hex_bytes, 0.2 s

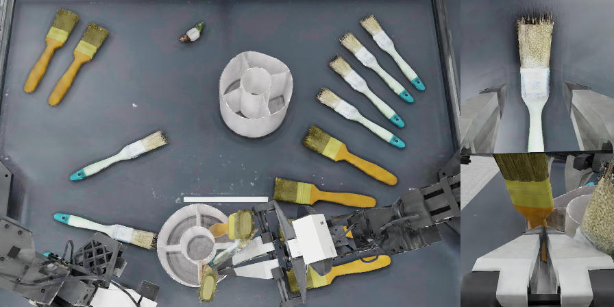R -6 710 29, -96 13 -26, -26 0 96, 0. L -203 779 4, 8 100 -5, -42 -1 -91, 46. Camera 822, 0 96 28, 100 0 0

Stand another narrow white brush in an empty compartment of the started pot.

800800800800800800FFF810801866800800800407
